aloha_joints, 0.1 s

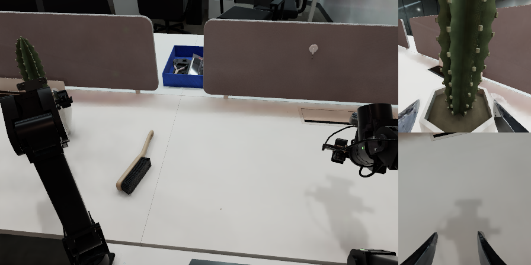R joints 4 55 49 -44 12 15, 272 -316 168, 61 -16 -78, -25 -97 0, 50. L joints 36 103 51 56 -2 0, 420 613 197, 79 62 0, 62 -79 0, 87. Camera -276 26 698, 75 8 -65, 11 -99 0
[0.630, 1.801, 0.883, 0.971, -0.029, 0.000, 0.99, 0.074, 0.954, 0.847, -0.768, 0.216, 0.267, 0.56]

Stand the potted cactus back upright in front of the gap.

[0.637, 1.861, 0.961, 0.932, -0.010, 0.001, 1.00, 0.074, 0.954, 0.847, -0.768, 0.216, 0.267, 0.57]
